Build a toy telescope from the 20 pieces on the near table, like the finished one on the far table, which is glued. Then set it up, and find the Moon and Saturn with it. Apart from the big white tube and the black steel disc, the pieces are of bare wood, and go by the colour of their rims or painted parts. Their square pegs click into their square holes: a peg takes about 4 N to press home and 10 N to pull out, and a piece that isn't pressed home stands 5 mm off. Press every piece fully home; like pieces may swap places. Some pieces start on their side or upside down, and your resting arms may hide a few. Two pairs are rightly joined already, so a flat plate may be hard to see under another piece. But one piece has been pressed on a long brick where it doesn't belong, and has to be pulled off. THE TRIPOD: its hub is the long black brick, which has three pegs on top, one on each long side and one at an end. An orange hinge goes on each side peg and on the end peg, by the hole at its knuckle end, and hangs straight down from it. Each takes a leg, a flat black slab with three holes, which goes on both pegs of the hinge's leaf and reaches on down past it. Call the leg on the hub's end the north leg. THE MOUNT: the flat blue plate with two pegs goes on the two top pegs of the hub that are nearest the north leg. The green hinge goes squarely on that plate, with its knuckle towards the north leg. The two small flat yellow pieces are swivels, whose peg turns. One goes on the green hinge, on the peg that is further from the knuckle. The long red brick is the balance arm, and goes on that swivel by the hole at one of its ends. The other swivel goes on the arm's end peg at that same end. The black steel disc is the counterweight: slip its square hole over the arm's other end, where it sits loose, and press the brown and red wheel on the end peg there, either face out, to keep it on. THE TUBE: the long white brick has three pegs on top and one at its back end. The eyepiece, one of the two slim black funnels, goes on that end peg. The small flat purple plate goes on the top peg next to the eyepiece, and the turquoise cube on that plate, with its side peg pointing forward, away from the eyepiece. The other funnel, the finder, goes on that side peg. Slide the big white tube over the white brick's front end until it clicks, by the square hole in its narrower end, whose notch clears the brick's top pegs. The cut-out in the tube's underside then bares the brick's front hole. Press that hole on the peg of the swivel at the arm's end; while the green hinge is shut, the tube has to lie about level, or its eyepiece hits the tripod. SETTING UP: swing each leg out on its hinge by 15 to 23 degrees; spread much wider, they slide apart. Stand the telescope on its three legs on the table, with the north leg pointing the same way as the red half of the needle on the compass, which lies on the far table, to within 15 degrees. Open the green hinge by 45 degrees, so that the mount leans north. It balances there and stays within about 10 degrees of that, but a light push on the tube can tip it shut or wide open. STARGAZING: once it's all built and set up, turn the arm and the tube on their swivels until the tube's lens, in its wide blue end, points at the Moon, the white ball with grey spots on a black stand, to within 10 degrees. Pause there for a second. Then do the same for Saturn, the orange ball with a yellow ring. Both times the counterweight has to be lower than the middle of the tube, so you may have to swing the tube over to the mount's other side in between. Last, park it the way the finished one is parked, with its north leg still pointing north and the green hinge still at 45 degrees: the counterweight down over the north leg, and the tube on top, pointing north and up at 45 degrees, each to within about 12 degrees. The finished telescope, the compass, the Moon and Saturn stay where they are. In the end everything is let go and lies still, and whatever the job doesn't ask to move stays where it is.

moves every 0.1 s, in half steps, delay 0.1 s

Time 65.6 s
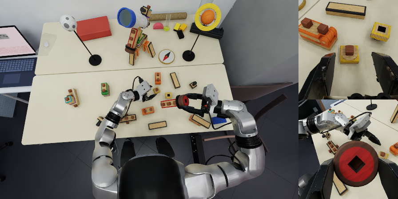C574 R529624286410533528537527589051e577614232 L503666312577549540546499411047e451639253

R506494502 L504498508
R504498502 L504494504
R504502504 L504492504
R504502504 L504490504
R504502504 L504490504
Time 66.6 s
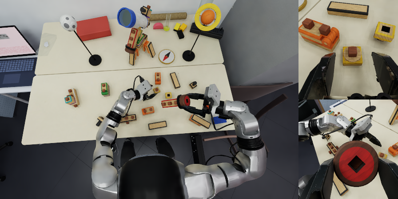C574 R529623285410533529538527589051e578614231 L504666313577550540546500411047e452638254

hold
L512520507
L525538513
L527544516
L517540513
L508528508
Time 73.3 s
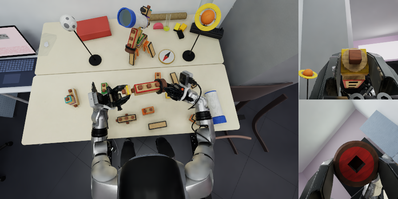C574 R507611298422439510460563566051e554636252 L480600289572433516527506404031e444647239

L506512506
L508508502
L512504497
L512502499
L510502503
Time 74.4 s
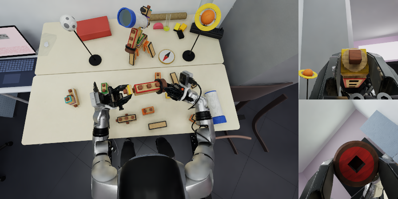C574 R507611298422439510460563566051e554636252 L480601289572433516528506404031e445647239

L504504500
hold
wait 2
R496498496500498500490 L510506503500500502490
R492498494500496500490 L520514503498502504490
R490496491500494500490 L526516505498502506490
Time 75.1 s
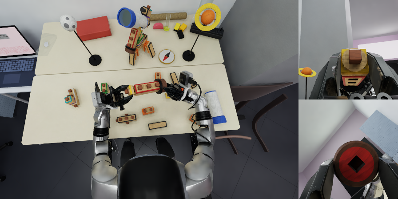C574 R506611298421439510460563566051e554636252 L482602290573433516527507404031e445647239

R489496489502492500490 L528518506496504508490
R491496489502492500490 L522516503496504508490
R488498491502494500490 L520518503494504508490
R488496491502494500490 L518518503494504508490
R492498494500496500490 L512514503496502506490
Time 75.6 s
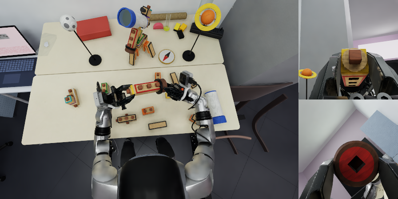C574 R507611297422439510459563566052e554636252 L483602290573433515528508404031e446647240

R494500496500498500490 L508510502
R498500500 L504506502498500504490
R500500502500500500490 L500502502500498502490
R502502502498502500490 L498500502
hold
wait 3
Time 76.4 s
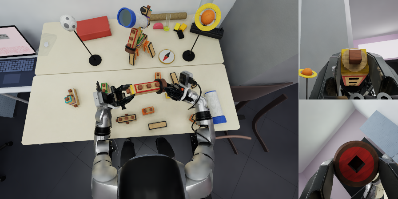C574 R507611298422439511460563566052e554636252 L483602290573434516528508404031e446647240

R502502500500500500518
R502500500500500500518
R502500500500500500512
L496494498
L496496496
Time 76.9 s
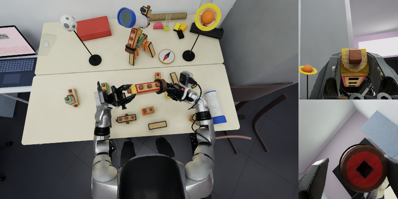C574 R507611297422438511459563566068e554636252 L483603290575436517528508404031e446647240

L496496498
L496496498
R512514499 L498496498
R526526500500502496500
R538552498497514480500
R540572500496526464500
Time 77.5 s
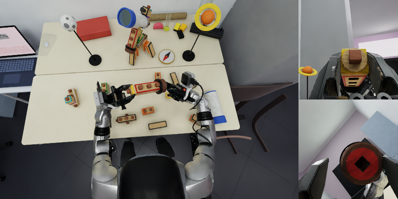C574 R510613297421439512461563567068e556636251 L483602290574435516528508404031e446647240

R530572500497536450484
R516560505499540444484
R510550505499538446491 L500500500
R508542506501536452500 L498504502498498502490
R510536507500532458500 L493516510491494514490
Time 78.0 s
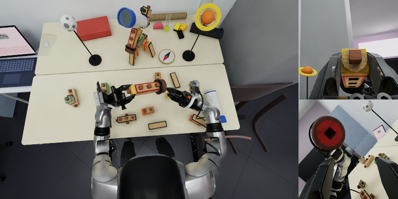C574 R515629298411473536505573568053e564637240 L483602290574435516528508404031e445647240

R510536507500532460500 L489530515487490523490
R512540507498534458500 L485548523478488537490
R512542507499536454500 L484558529473484545490
R514544507499536452500 L480564533471482550490
R516546507501536450500 L478564533471482550490
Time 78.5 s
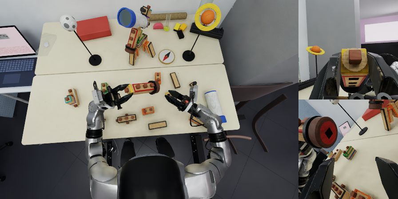C574 R516638299418503557544567560053e567638233 L480610294585456530534503406031e438644237

R518548507499536450500 L476566533469482550490
R518548507499536450500 L476566533469482550490
R516552503497536450500 L476566531469482550490
R516554501497536452500 L476564531471482550490
R516550501497534454500 L474562531473482547490
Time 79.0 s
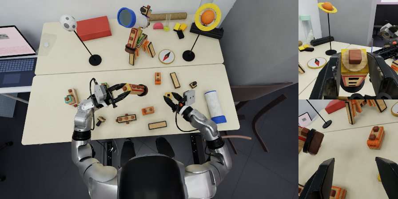C574 R519648300441530575578545543053e567639230 L475623300589497546546498411031e430636236

R516548501497532456500 L474560529473482545490
R514544501496530460500 L472556526476482541490
R514542501498526462500 L472552526478482539490
R512538501498524466500 L475546523482486535490
R512534501498522468500e471522508 L473542522482486531490
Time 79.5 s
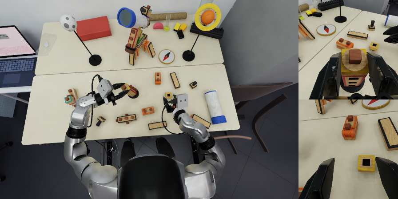C574 R521657301470545584595520523053e563642232 L472634305580531551554498416031e427630239

R510532503498518474500 L471544520484486527490
R512534505498516474500 L471544518487486525490
R511536511499512480500 L473540514491488520490
R507536512499510484500 L475536515493490516490
R507526512501508490500 L479524513497490510490
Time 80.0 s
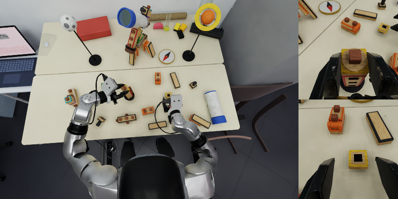C574 R522663302488550586599504512053e558646234 L470642307571548551558499419031e428627242

R503518510500504494500 L481516511500492506490
R504510504 L483504509502494504490
R500506502 L486502507
L486500507
L485500509
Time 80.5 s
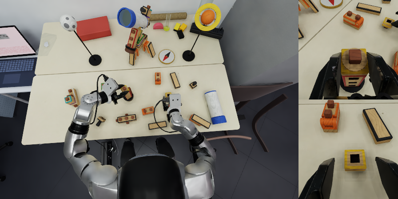C574 R523666304491551586600501510053e557646235 L470645307569551551560499420031e428628242

L486500507
L486500507
L486500507
L488500507
L492500504
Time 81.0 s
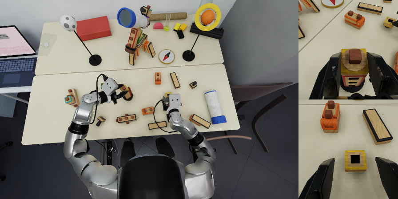C574 R523666304492550586600500510053e556646235 L469645308569551552560500420031e428628242

L494500502
hold
hold
hold
hold
L502500500500500500517
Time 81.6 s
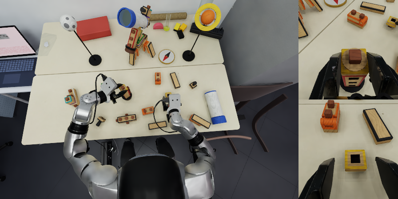C574 R523666304492550586600500510053e556646235 L468645308567551553561501421031e428627242

L502500500500500500517
L502500498500500500513
hold
hold
hold
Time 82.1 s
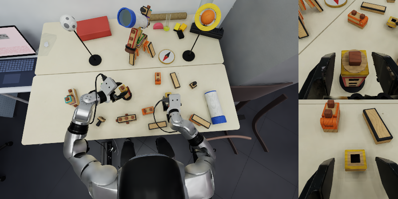C574 R523666304492550586600500510053e556647235 L468645308567551553562501421047e428627242

hold
R499512512
R499524524
R500528528
R500520526
R501512518
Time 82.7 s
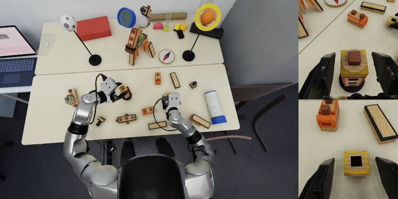C574 R523670307492551586600500509053e555647236 L468645308567552553562501421047e428627242

R499504512
R498500508504500498488
R498496506504500498488
R496494506504500500493
R498494504
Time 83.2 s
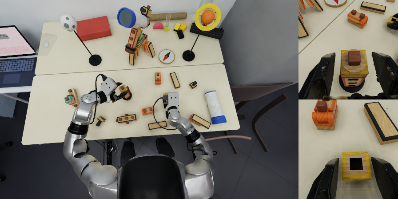C574 R523672309492550586600500509041e554647237 L468645308567552553562501421047e428627242

R498494504
R500494504
R500496502500500500479
R500498500500500500480
R500500500500500500489
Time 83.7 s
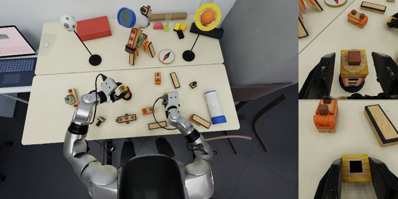C574 R522671309492550587600500509032e554647237 L468645308567552553562501421047e428627242

R500500500500500500490
R500500500500500500490
R502500500500500500490
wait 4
R498494500 L492490492504504502500
R498488502 L485480485510506505500
R492480504500496504490 L491466481527514512500
R488474503498492506490 L503456482543522519500
R478474505497486512490 L513450483555530525500
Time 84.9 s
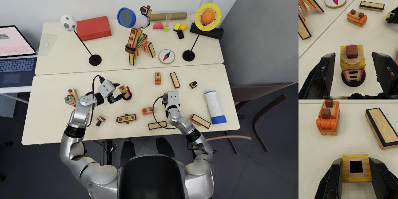C574 R522669309490549586599501511031e554646238 L466642306567550554558510419047e426626239

R472474504497484516490 L515450485558532529500
R466476506497480518490 L517454487560534532500
R464476506495478520490 L517458487560534534500
R462476506495478522490 L517462487558534535500
R464478504495478522490 L515464485556534535500
